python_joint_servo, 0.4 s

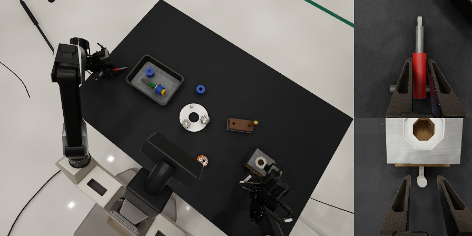R joints -1 78 -40 -6 -2 1, 347 -324 75, 52 0 -85, -2 -100 -1, 33. L joints 42 115 -69 7 -63 66, 377 493 21, 53 -46 -71, -64 -77 2, 15. Camera 208 -21 855, 18 13 -98, 59 -80 0
right.servo_j([-0.026, 1.365, -0.702, -0.102, -0.028, 0.024])
right.gripper.move(0.033)
left.servo_j([0.740, 2.002, -1.203, 0.117, -1.099, 1.146])
left.gripper.move(0.015)

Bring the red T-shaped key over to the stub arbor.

right.servo_j([-0.025, 1.365, -0.718, -0.083, -0.029, 0.024])
left.servo_j([0.749, 1.979, -1.197, 0.100, -1.108, 1.146])
left.gripper.move(0.000)
